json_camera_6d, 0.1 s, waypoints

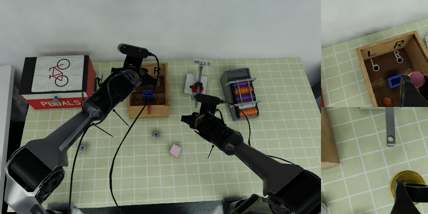R 145 49 857, 8 -1 100, 98 20 -7, 30. L -66 -113 795, 15 -27 95, 96 26 -8, 14. Camera 909, 4 -42 -91
{"right": {"position": [0.145, 0.049, 0.857], "rotation": [0.202, -0.979, -0.025, 0.976, 0.204, -0.075], "gripper": 0.030}, "left": {"position": [-0.066, -0.113, 0.795], "rotation": [0.225, -0.928, -0.298, 0.963, 0.258, -0.077], "gripper": 0.014}}

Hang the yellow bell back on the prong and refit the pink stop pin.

{"right": {"position": [0.134, 0.032, 0.861], "rotation": [0.217, -0.976, -0.032, 0.974, 0.219, -0.058], "gripper": 0.019}, "left": {"position": [-0.065, -0.113, 0.794], "rotation": [0.231, -0.925, -0.301, 0.962, 0.263, -0.072], "gripper": 0.007}}
